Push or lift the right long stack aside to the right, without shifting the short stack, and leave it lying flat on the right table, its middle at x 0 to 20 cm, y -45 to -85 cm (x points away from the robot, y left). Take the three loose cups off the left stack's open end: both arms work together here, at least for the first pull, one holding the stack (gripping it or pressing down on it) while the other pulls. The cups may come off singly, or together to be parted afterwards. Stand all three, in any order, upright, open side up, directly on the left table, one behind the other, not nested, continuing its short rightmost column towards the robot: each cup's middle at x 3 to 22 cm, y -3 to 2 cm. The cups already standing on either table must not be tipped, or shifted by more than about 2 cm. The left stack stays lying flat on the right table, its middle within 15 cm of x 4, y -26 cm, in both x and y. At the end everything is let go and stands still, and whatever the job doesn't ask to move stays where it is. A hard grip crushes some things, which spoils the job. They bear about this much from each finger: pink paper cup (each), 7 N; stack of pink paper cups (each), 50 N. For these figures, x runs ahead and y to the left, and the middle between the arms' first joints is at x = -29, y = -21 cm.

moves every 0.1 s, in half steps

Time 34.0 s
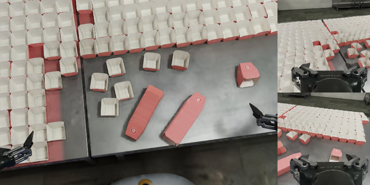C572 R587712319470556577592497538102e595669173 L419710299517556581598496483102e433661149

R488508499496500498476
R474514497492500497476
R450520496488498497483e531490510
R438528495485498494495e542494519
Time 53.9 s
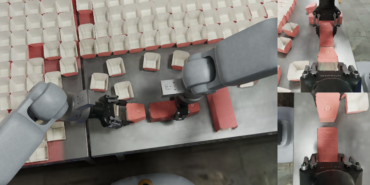C572 R526753320483598496486501599054e588603320 L495743310571570505511496401053e390678233

L490424499
L494444501
L498472498
L500488502
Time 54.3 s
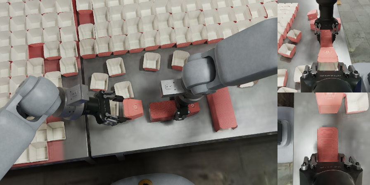C572 R526753320483598496486501599054e588603320 L494734310571570505510497401053e387674233

hold
hold
L500498500532532504500
L500498500565566509500
R498500500500500500514 L500500496573576510500
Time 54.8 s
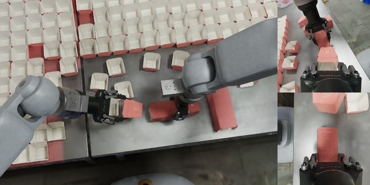C572 R526753320483598496486501599055e587602320 L493735311570572506479528406053e385671235

R498500500500500500509e477484503 L503500492573576510500
R498484500500500502506e478468500 L500502496575576511500
R502466502 L503500494573576510500
R496444500 L503500494571576510500e498498496
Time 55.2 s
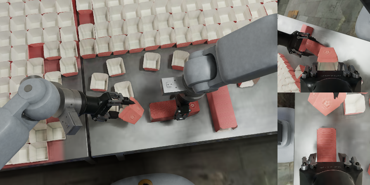C572 R526748320483598496486501599062e586597319 L491736313567574508434564461053e382668236

R492432497 L503500494571576510500e498500496
R490454499 L505500494540542505500
R469478492499500512500 L503500492540544505500
R447488486498500522500e506502499 L501502494565568509500e463426538
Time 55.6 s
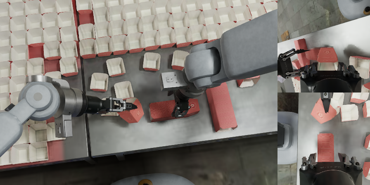C572 R522740320477597496485500599062e588592317 L491736316567573511426565517053e380664237

R433494484497500528500e512518501 L497502490575580513500
R432500482495500526500 L502504484579586513500e481448528
R430502482493502525500 L488504483557564509500e478448518
R425498485495502528500 L468504478534542506500e477448503
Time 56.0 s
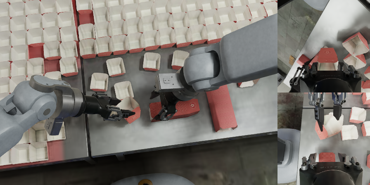C572 R509739317461592494485500599062e590596317 L491735317568572514441542569053e376654242

R427500488495502528500e524554505 L444508482518522504500
R427500486495500528500e524560505 L431508488518520504500
R427500484495500530500 L425508489520520504500
R427500484495502528500 L426506492520520504500
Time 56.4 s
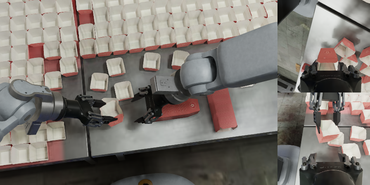C572 R492739315442581491485500599062e594608318 L477735314568572513455528585053e372644236

R427500486495502528500 L425508487520520504500
R425500485495500528500 L425508489520520504500
R427502486495500526500e500570502 L423510487520520504500
R427500486495500528500e502574500 L423508489520520504500
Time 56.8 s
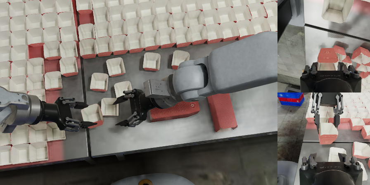C572 R477739312427568489485499599062e594620319 L463735312569571514469512594053e369637230

R431498486495502530500 L425508489520520504500
R437500487495502528500 L429508488520520504500
R443502488495500526500 L443516489516516504500
R451506490495500524500 L457522491512514503500
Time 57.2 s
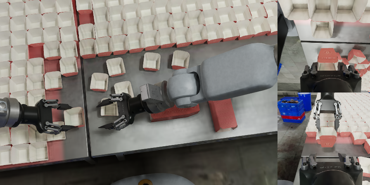C572 R466738311416554488485499599062e592631319 L452735311569571514481499598053e368633227

R465516492496502514500e489552495 L479530492506508503500
R475522493e489542495 L490538497
R477520493 L498536496
R478518496 L496532496
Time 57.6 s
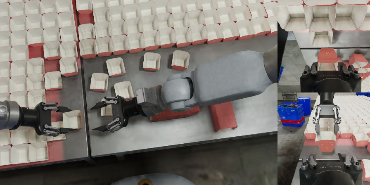C572 R460742310414549488486499599062e590640318 L450741311569571514484496599053e369636228

R481518494 L496530498
R480516496 L498528496
R486510496 L496520498
R488506497 L496518498
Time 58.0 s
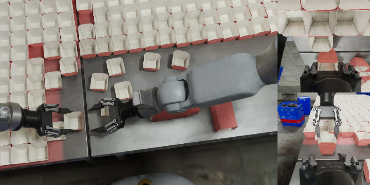C572 R458745309414549488486499599062e587642319 L450745311569571514484496599053e369637229

R488506497 L496518498
R487506494 L498518496
R487506494 L498516496
R487506494 L498516496
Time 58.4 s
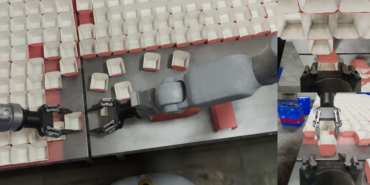C572 R457747309414549488486499599062e585644319 L450747311569571514484496599053e369639230

R489506495 L498518496
R490504497e498514496 L498512496
R492500497e502512496 L498508496
R496498496 L496506496
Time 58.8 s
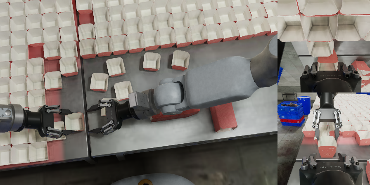C572 R456748309413549488486499599062e585646318 L450749311569571514484496599053e370639231

R496498496 L496504496
R496498496 L498504496
R496498496 L498504498
R496498496 L498504498
R498500496 L498504498
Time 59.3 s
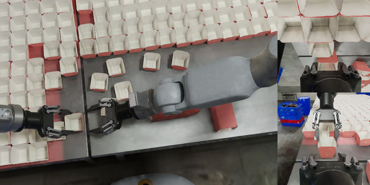C572 R455748309413548488486499599062e585646318 L449749310569571514484496599053e370640230

hold
hold
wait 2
R494502499 L500500500500500500506
R490506501 L500500500500500500506
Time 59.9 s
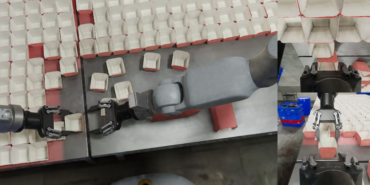C572 R455748308413548488486499599062e584647318 L449749310569571514484496599055e370640230

R484510500 L506494501
R480514502 L512488501
R478512500 L518482504
R478512501 L517478506
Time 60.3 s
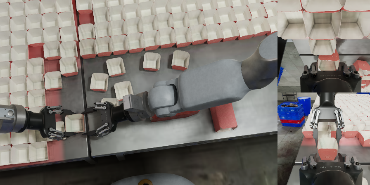C572 R451751308413548487485500599062e581649318 L452748310569572513484497599058e369639230

R484508502e497524492 L509482507
R490506503e505524491 L503490506
R496502504500500500487 L502494504500500500493
R498502504500500500487 L502494504500500500493
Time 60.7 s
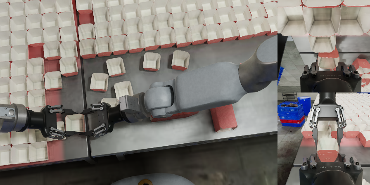C572 R449752308413548487485500599056e581652317 L452747310569572513484497599055e369639230

R500500504500500500490 L501494506500500498495
L501494506
R500500504 L502494504
L502496504
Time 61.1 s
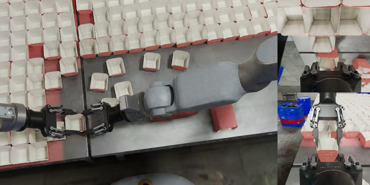C572 R449752308413548487485500599052e581652317 L452747310569571513484497599053e369639230

L502486502
L502476502
L502466500
R504504500 L504466500
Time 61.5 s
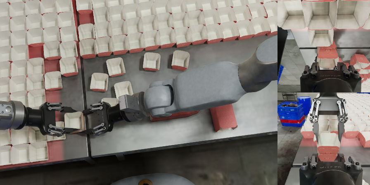C572 R449752308413548487485499599052e581652317 L453742311569571513484497599053e369637229

L498476498
L498482496
Re511510493 L498484498
Re511512493 L498492498
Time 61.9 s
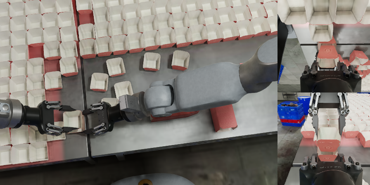C572 R449752308413548487485499599052e581653316 L453738311570571513485497599053e368635228

R500498500500502500511 L498494498
R498498500500500500511 L498492498
R500500500500500500508 L498490498
L498490498
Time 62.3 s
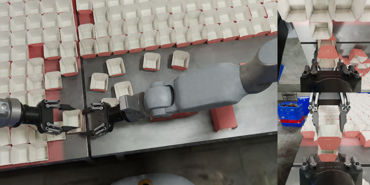C572 R449752308413548487485500599061e582654316 L453736311570571513485497599053e368634228

L496492498
L498496498
hold
L498502498
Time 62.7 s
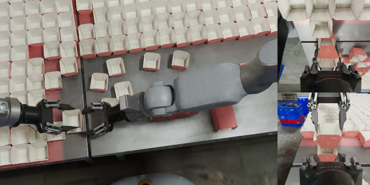C572 R449752308413548488486499599061e582654316 L453735311570571513485497599053e368634227

L496504498
L496504498
L496502498
L498502498
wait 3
R510492501 L496502514
R522484502 L493502529500500498500
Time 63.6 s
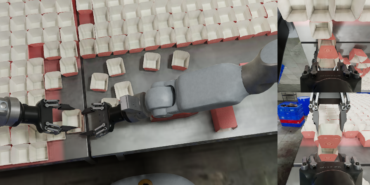C572 R450751308413548488486500599061e584653316 L452736312570571512485498599053e368635228

R537474510 L484502553503498494500
R545470511 L480500566503498492500
R528480523 L479506564503498494500
R509488531e512496497 L482508556503498494500
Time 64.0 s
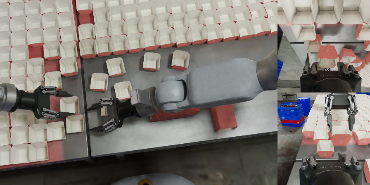C572 R457747311413548487486500599061e590649316 L450736322573567513485497599053e370640234

R496494538500500498500e502502498 L486520535
R494498540 L489528523
R492500531500500498500 L495530511
R493500527502500496500 L498530502
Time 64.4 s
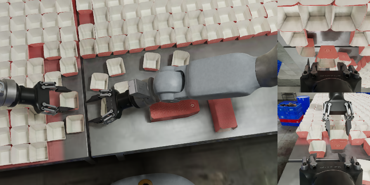C572 R456747317414550488486500599061e589649316 L448741327574566514484497599053e372644238

R493498529 L498528500
R493496525500498498500 L498524500
R496498518 L498516500
R496498518 L500514500
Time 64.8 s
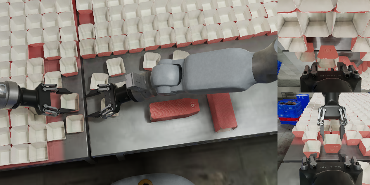C572 R455747321415551487485500599061e587648317 L448745327574566514484497599053e373646239

R496498514 L500514500
R496498516500500498500 L500516498
R494498513 L500514500
R494496513e500506498 L500514500
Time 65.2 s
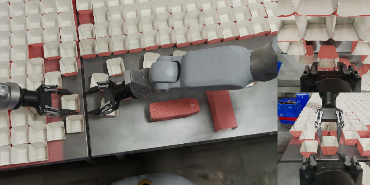C572 R454747324416552487485500599061e586648317 L448747327574566514484497599053e373648240

R496498514502500498500e502506498 L500514500
R499500510 L500510498
R500500504 L500504498
hold
